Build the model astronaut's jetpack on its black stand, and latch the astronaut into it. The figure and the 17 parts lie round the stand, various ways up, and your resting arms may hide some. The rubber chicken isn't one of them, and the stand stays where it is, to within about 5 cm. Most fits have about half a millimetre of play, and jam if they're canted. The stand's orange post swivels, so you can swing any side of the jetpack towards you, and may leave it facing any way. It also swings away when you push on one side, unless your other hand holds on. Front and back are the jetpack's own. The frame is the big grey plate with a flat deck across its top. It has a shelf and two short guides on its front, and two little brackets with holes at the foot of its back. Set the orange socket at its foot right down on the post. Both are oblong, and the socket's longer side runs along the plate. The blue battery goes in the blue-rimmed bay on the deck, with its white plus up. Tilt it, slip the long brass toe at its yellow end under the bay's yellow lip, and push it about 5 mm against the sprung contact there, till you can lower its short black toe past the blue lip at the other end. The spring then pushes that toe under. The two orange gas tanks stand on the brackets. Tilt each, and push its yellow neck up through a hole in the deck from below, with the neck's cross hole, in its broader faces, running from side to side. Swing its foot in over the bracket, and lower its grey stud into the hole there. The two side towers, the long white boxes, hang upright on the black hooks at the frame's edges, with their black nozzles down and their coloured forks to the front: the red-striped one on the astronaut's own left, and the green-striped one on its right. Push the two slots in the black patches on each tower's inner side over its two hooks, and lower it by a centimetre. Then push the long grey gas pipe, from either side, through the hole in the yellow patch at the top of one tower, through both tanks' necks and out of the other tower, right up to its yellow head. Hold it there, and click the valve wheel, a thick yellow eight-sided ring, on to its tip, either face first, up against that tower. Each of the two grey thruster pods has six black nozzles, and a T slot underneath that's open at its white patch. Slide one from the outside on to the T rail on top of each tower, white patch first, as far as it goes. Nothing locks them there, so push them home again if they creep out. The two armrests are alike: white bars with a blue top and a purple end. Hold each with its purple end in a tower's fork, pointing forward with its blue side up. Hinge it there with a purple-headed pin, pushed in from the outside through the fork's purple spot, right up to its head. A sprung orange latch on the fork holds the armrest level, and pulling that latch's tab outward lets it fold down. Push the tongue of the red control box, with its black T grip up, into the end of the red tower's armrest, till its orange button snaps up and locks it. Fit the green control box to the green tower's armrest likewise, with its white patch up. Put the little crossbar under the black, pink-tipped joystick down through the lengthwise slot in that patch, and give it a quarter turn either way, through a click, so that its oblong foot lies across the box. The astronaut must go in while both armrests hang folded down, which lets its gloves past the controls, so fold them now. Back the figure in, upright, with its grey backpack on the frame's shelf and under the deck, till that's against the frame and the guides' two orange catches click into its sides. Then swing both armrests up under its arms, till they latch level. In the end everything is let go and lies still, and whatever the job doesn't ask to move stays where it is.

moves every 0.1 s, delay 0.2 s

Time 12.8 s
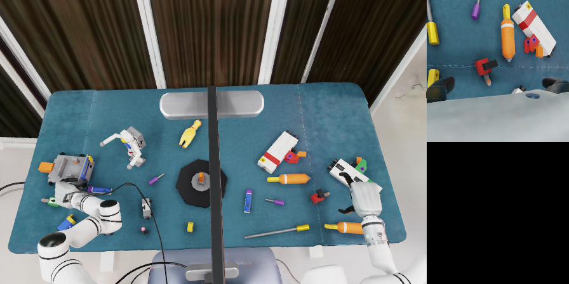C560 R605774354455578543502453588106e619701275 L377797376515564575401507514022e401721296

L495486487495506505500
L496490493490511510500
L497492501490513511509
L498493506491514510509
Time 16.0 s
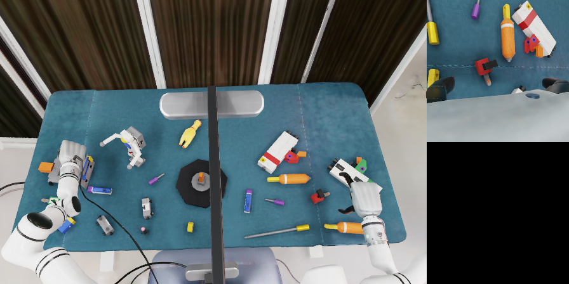C560 R605774354455578543502453588106e619701275 L372789390460591506509497600095e397699302

hold
L502501501
L502501501
L502501501
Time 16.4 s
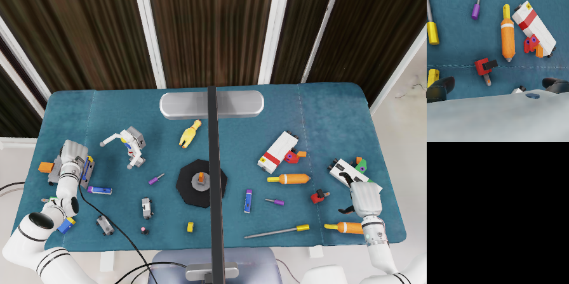C560 R605774354455578543502453588106e619701275 L371790390456590506514500599095e397700302

hold
hold
L498507500
L495514500500499499500
L495514498
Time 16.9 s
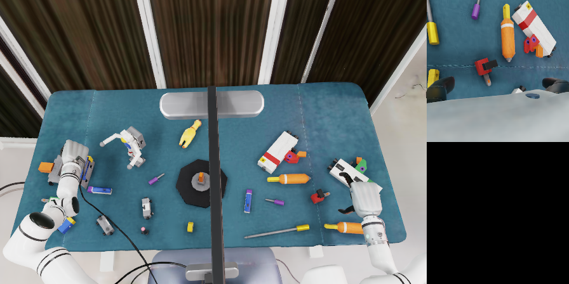C560 R605774354455578543502453588106e619701275 L371790390456589507515500599095e397700302

L495511499
L495509501
L495509500
L497506499
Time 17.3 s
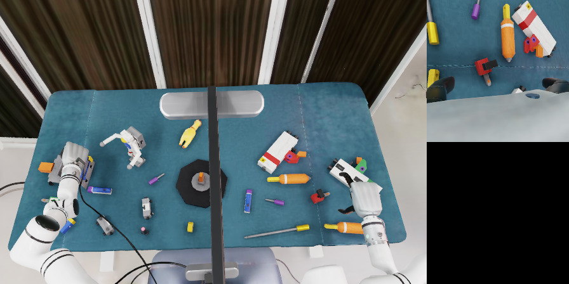C560 R605774354455578543502453588106e619701275 L370795391457590506514500599095e399705302

L497505499
L496506499
L495508499
L496508499
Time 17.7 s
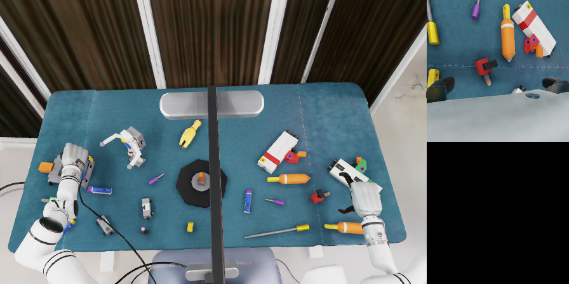C560 R605774354455578543502453588106e619701275 L369797391456590506514500599095e400708302

L497505499500500500460
L498503498500500500460
L498501498500500501460
L498501498500499500460
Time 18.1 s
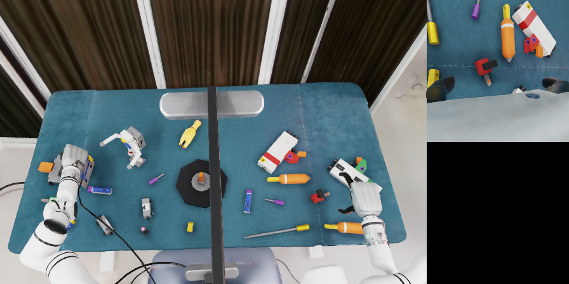C560 R605774354455578543502453588106e619701275 L368799391457590507514500599078e401711301

L498501499500499499460
L499501499500499500460
hold
hold
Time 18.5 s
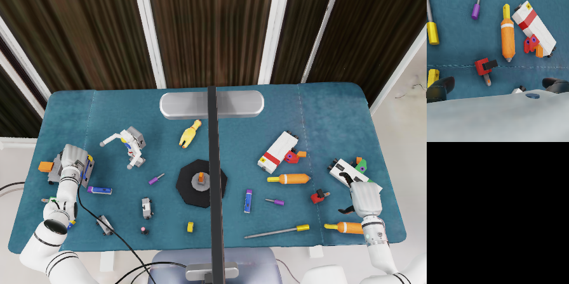C560 R605774354455578543502453588106e619701275 L368799391456590506514500599076e401711301

hold
hold
L500489500
L500478500
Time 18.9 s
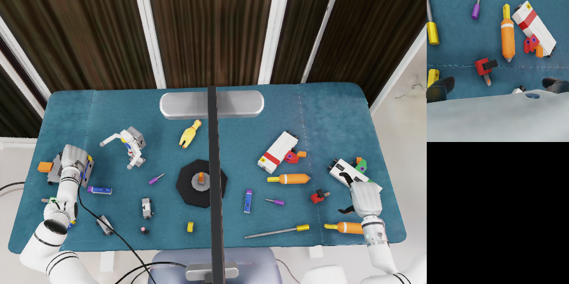C560 R605774354455578543502453588106e619701275 L367799391456590506514500599076e400710301

L509464492502500499490
L519454486505501499490
L530457478504500494490
L531462474504499491490
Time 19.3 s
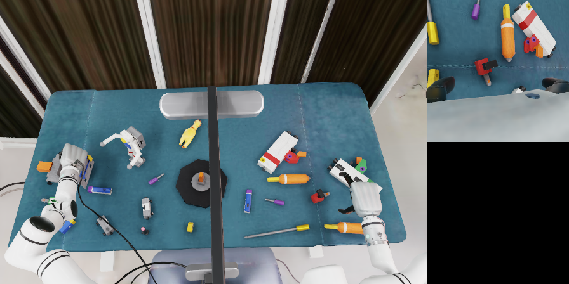C560 R605774354455578543502453588106e619701275 L371791387457590506515500599076e396701300

L528469476503498489490
L522475480502498489490
L519477482502498490490
L510484490502499495490
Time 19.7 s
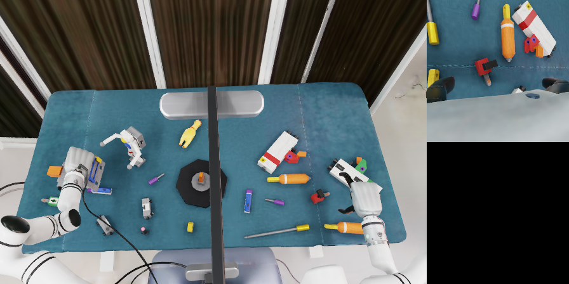C560 R605774354455578543502453588106e619701275 L385779377470595510513494599076e391685295

L512485491502499494490
L518482486502498491490
L523479483501499490490
L511485491501499494490
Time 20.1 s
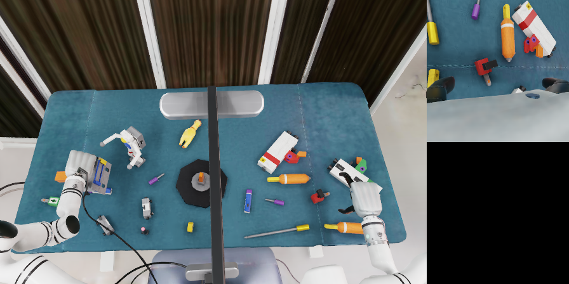C560 R605774354455578543502453588106e619701275 L393773372482598511510491599076e389679291

L511485492501499494490
L519483488501499491490
L525479485501500489490
L512486492501500494490
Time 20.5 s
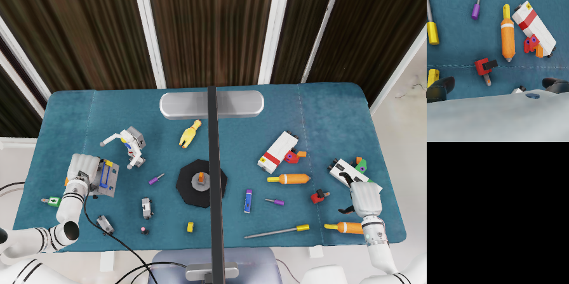C560 R605774354455578543502453588106e619701275 L402768367495599512508489599076e388674287

L512486493501500494490
L520483489501500490490
L524481488501501490490
L523481489500503489490
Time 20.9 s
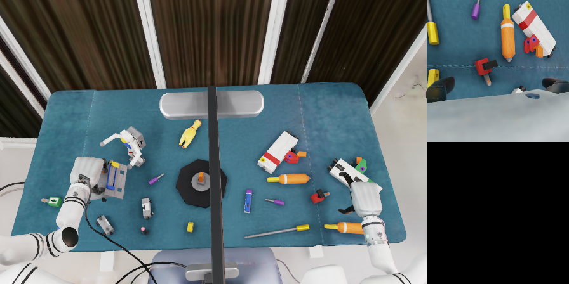C560 R605774354455578543502453588106e619701275 L410762362509599513506487599076e387670283

L525480490500505486490
L514486494500504492490
L516486494500504492490
L527480493499505486490
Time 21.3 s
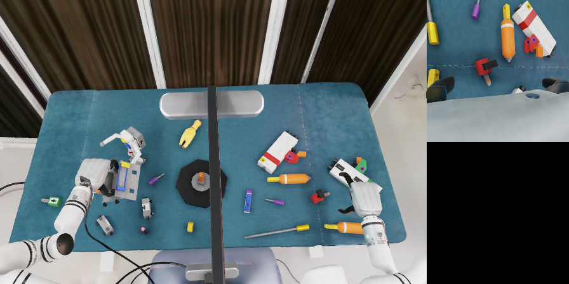C560 R605774354455578543502453588106e619701275 L421755358528595512507485599076e387665277

L530479496500506486490
L527481499500505489490
L522485500500504491490
L524485504500503491490
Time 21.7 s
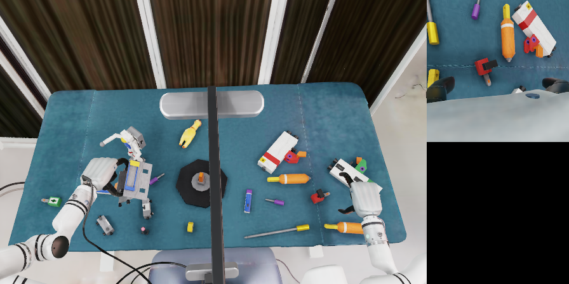C560 R605774354455578543502453588106e619701275 L433748356548587508511485598076e387663273

L527485507500502490490
L532483509501502489490
L532487512500502490490
L533489516499501490490
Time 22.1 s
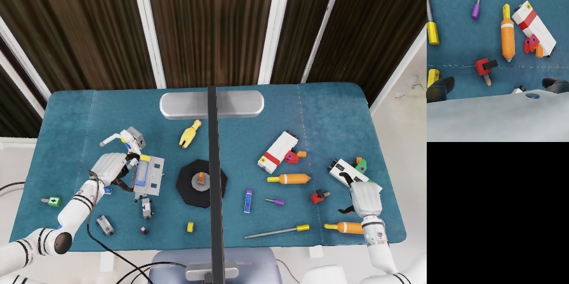C560 R605774354455578543502453588106e619701275 L444743357561579506512483598076e387665274

L533490518500501490490
L533494519498503490490
L532498521496504489490
L531500523496505490490
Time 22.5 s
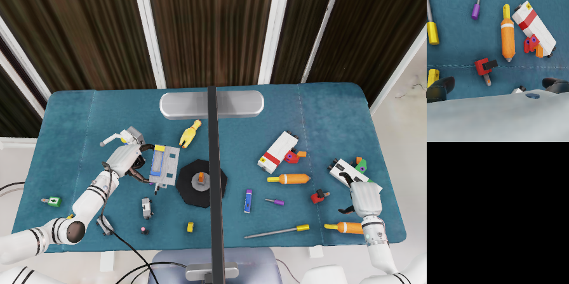C560 R605774354455578543502453588106e619701275 L456739363572569504511483598076e387669281

L530506521495505491490
L530510520494504492490
L530512520493504492490
L528515517495504494490
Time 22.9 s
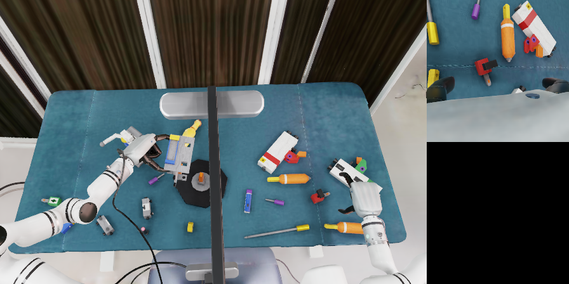C560 R605774354455578543502453588106e619701275 L468741372581558494515489598076e389679290

L523518513497504497490
L519517509497503499490
L515512509498502499490
L512509507
